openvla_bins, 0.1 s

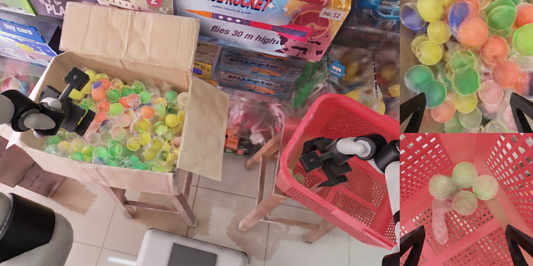R 322 108 835, -33 54 78, -36 -83 42, 89. L -331 -61 784, 3 -9 100, 85 52 2, 89. Camera 1558, -1 -40 -91

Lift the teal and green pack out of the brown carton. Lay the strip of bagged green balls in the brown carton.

126 130 132 127 128 128 141 126 128 132 127 130 127 153
